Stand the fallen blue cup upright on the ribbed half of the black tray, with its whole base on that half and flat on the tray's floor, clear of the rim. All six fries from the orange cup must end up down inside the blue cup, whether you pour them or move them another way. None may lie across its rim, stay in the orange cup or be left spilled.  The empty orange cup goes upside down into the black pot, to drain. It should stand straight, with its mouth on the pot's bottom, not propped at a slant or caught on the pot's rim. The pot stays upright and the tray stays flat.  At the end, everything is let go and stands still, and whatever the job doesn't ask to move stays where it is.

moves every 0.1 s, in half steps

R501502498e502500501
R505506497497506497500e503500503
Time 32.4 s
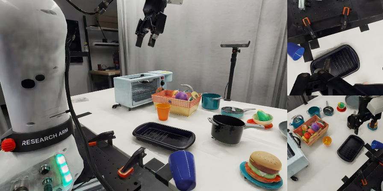C515 R499500393470595487451496587088e433409323

R514514493494512498500e505498507
R522522490490520494500e511498512
R533532483485528490500e514498517
R542542478482536487500e519496521
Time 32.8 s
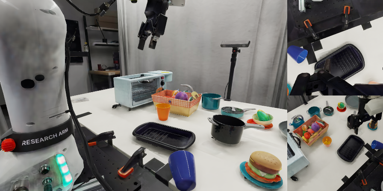C515 R500502392470594486457499590088e434409324

R549550473477542486500e524496525
R554556467474548484500e527496527
R556562464473552483500e531496531
R559566461471556481500e533498533
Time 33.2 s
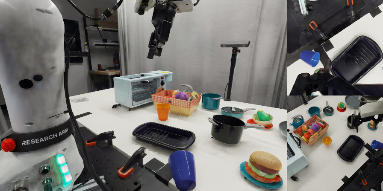C515 R508511387473594481481514597088e438409328

R560570456471558478500e537498534
R559572451468562476500e540500533
R559576448468564476500e541500535
R556578445468566473500e544502534
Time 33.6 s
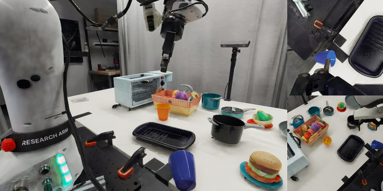C515 R515520381476594475509527596088e443408332

R553580443468566473500e547504534
R549582442469566472500e550506534
R546582442469564472500e551506532
R542582441470564470500e552508531
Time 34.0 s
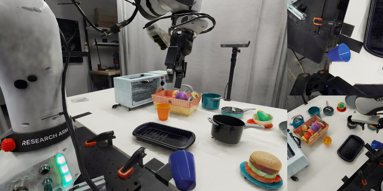C515 R522532372478592469543538582088e450409337

R537580443470562470500e554510529
R532580443473562470500e553512526
R528578445475560471500e553512524
R522576445477558471500e553514521
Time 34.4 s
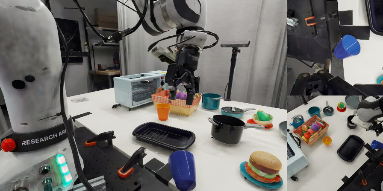C515 R527544364480590462571540558088e457410341

R519574446479554472500e550514518
R515572448481552473500e550514515
R513568451482550475500e547516513
R509564455484546476500e545516509
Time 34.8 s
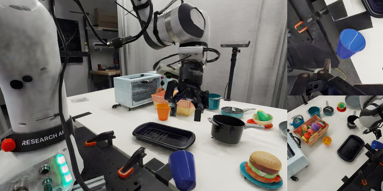C515 R529554356481589458588534533088e465412343

R505558463485542477500e540514508
R500552469488536480500e535514505
R499546473490532481500e530512504
R498540477493528484500e524510502
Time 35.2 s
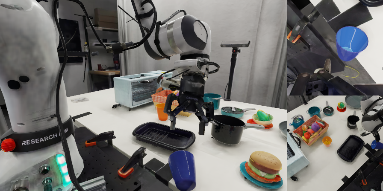C515 R529562351481587456595527512088e471415345

R498532483494524485500e521508500
R499526486495518488500e516506500
R501516490498512490500e510504498
R501510496498506493500e504502498
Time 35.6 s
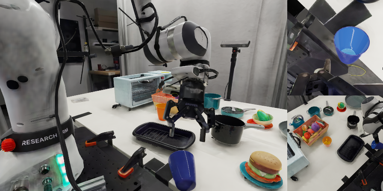C515 R528566348481587455597523502088e474416345

R503504497499504494500
hold
hold
hold
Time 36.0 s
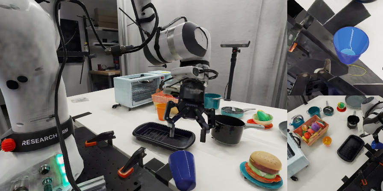C515 R529567348481587455598521500088e474416345

hold
hold
hold
hold
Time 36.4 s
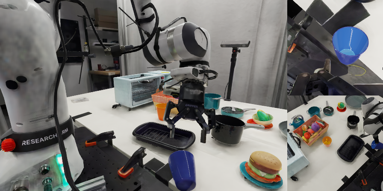C515 R529567348482588455598520500088e474416345

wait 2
R493520489
R488540477
R481562466
R481578458
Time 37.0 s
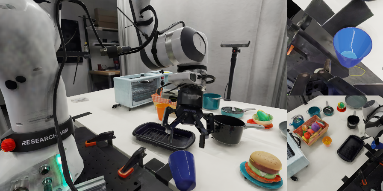C515 R527572345483588455598519501088e476417345

R482578459
R488572461
R493560471
R498548475
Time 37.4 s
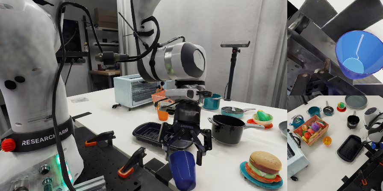C515 R524581341482588456598520500088e483421345

R501532483
R506520487
R508510491
R509506492
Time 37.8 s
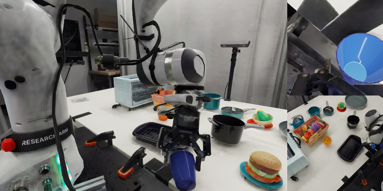C515 R523584340482588456598520500088e485422346

R509504492498500499460
R509504492497500500460
R508504494497500500460
R508504496497500500460
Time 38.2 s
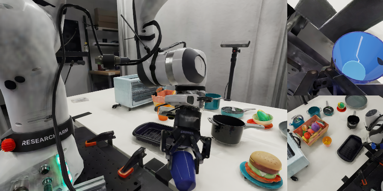C515 R524584339482588456598520500072e485422346

R506504499499500502460
R503504500499500502460
R500504500499500502460
R500504500
R500504500
R500504500
R500504500
R500482503
R500460503502500501490
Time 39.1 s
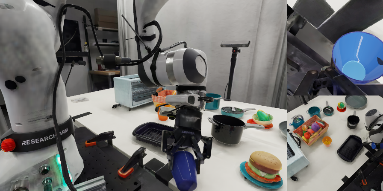C515 R525584339483588456598519500072e485422346

R497442519513496503490
R493428533523492506490
R486426545534490510490
R479428550541488511490
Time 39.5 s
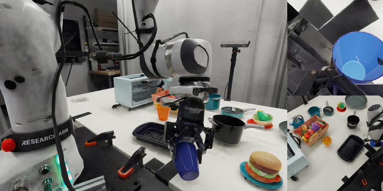C515 R527578344482592464598521504072e480419344

R474438546539488509490
R477448540538488508490
R477464528527490505490
R479474516517494501490
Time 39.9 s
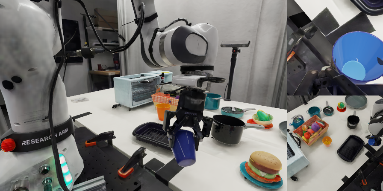C515 R526572349480595477597523512072e473415341

R481482507510496501490
R482486506507496501490
R484488507507498501490
R485488506507498501490
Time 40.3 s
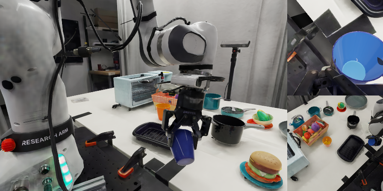C515 R525572350480596479596523513072e472414340

R487488503
R492488501
R494492501
hold
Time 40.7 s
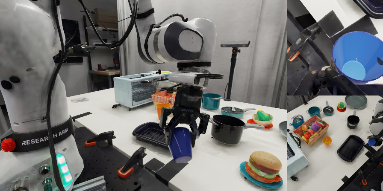C515 R524570350480596481596522514072e469413339

hold
R502504501
R503504500
R503504500
R503504500
R503504500
R503504500
R503504500
R503504500
R496494523510498503490
R491482545523494506490
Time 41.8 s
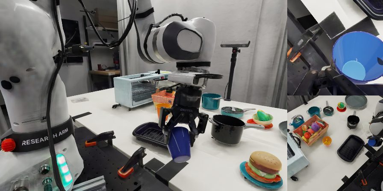C515 R523570350480596482596523514072e468413339

R485470568535490508490
R480458580543486507490
R483460558533488504490
R474460559535488505490
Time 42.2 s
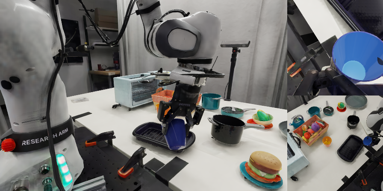C515 R522567363477597502595522524072e466412340

R465462564538486508490
R456468578545484512490
R455470585548484511490
R456478591549482513490
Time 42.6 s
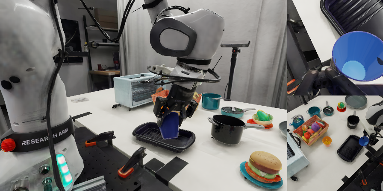C515 R518565372473594520592520533072e464412340

R457482595551482511490
R461490600552482512490
R462500601552482512490
R465514601551482514490
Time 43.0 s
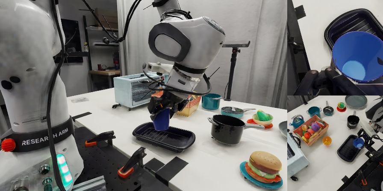C515 R512563387466583543588512546072e467413341

R468526601552482515490
R477524574537486512490
R482534566534488513490
R484536560532490511490
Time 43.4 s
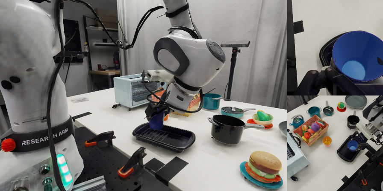C515 R508567398459572556584506554071e477418344

R487526549525492511490
R490532536519496508490
R494534526512496507490
R493532520510498506490
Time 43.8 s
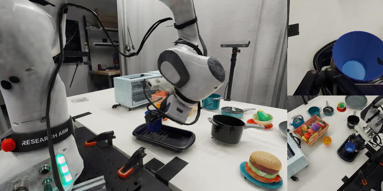C515 R507572402457567561583503556071e485422345

R494524516508498506490
R497520513506500505490
R498518509
R498516509
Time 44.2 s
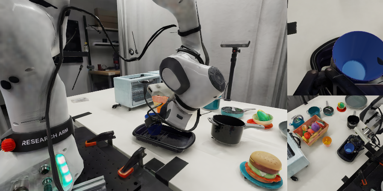C515 R507577403456564562583502556071e490426346

R498516506
R498518506
R498520506
R498516506
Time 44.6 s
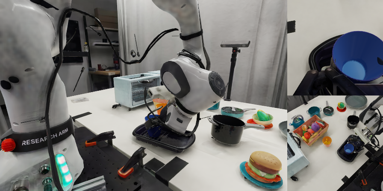C515 R507579403455564563583502556071e493428346

R499512504
R500506503
hold
hold
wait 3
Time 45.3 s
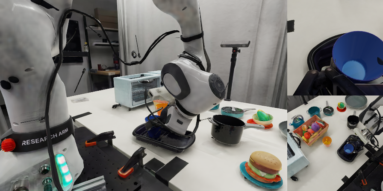C515 R507580404455563563582502556071e494429347

hold
hold
R498502499499500502517
R498502499499500502517
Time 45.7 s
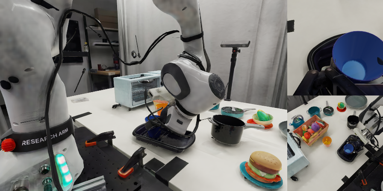C515 R507580404455563563582502557075e494429347

R498502499499500502517
R498502499499500502510
hold
hold
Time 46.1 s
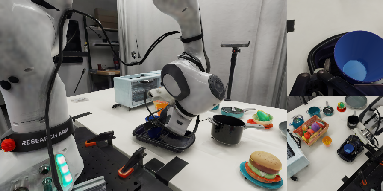C515 R507581404455563563583503556088e494429347

hold
hold
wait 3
R510480482
R523464467
